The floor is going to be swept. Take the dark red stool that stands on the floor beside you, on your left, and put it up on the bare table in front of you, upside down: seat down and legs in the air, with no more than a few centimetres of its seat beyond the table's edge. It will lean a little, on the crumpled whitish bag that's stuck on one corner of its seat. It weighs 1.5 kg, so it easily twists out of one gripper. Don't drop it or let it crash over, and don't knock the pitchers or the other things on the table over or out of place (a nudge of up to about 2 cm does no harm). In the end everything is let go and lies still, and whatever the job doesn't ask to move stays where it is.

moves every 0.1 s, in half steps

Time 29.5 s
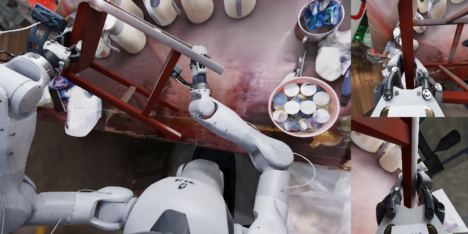C569 R453684336494492599561421497030e520691224 L379606320501566575575550456025e350582201

R552448513512504479490 L487520487512504481490
R551448511512504477490 L489526487510502479490
R553446509512502475490 L491530487510502479490
R551446507510502477490 L493528487510502479490
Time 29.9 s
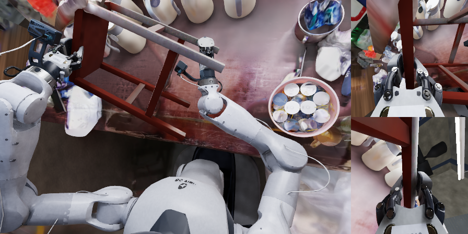C569 R462673337493485599546412490030e528686225 L376611318512558580582541459025e338590196

R551444503508502475490 L497532486508502479490
R552442501507502473490 L499538486508500477490
R550446501508502477490 L501536488506500477490
R548446499506502475490 L505542487506502477490
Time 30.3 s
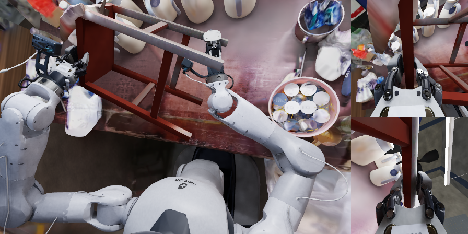C569 R471663337489483598530405487030e538679225 L375618316520551583588528461026e329602193

R550442499505502471490 L507548485505500473490
R544448500504502478490 L509542487502500478490
R546446497504502476490 L515546486502500476490e464592506
R550438495503500470490 L518558484501498472490e460642518
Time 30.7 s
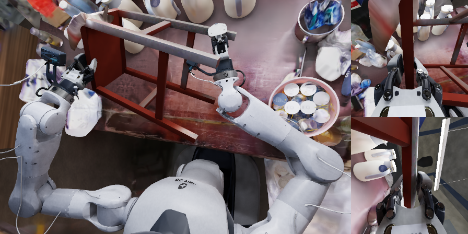C569 R477655337485483598514402485030e545673224 L375626314526546585592515463025e322616193

R540456498502502480490 L519542486500500480490
R536458498500502482490 L523538486500502480490
R536452496499500474490 L524550483500500476490e505668532
R544444498499502472490 L538560480499502466490e515642511
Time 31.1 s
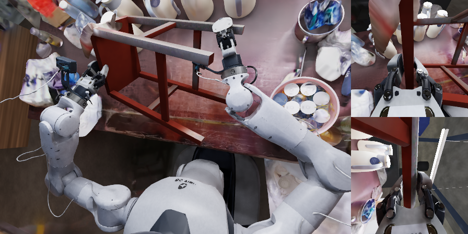C569 R483646336481489597493401487030e552665221 L378640311533542585594495466026e319649199

R538444496499500472490 L534556476499502470490
R530452495497500472490 L532560477495500472490
R528454497497500474490 L536560476495500474490
R524458498498500478490 L532552479496500478490
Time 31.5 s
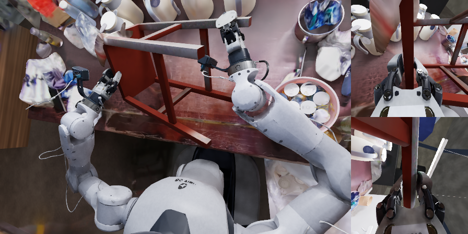C569 R487639335477497597473404491030e557657219 L383652308540538584591475468025e324668196

R520464498498500478490 L534552476496500478490
R518464500496500476490 L538556476494500477490
R518466500496500476490 L538556476494500477490
R516468502496500478490 L542554474494500479490
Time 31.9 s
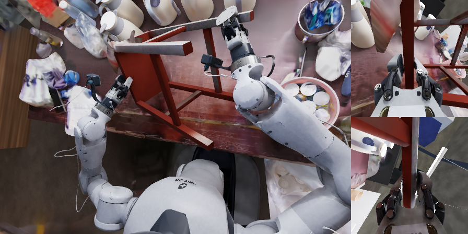C569 R488635334475505597459409495030e558651219 L388662305543535583587460471025e328678191

R515474505496500476490 L543558471492500477490
R515474505496502476490 L543556471492500477490
R511478505494502479490 L545556471492500477490
R511480507494500479490 L547554471492500479490
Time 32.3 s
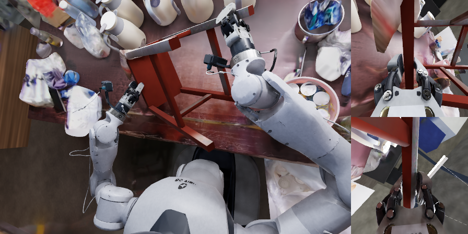C569 R489633334475518595443418500030e557643219 L395676300547533582578442478025e335688183

R509480507494500479490 L549554471492502479490
R507482507494502479490 L551552469492502477490
R507486509494502479490 L551552467490502477490
R507488509494500479490 L553550466490502479490
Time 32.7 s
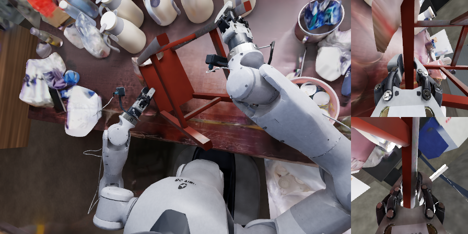C569 R488634335477528593432427505030e555637220 L402687297550531581570431483025e341693178

R505490512494500479490e482442498 L555548466490502477490
R505492512494502479490e476438498 L555548466490502477490
R505494512494502479490 L555546466490502477490
R503498512492502479490 L557544464490504477490
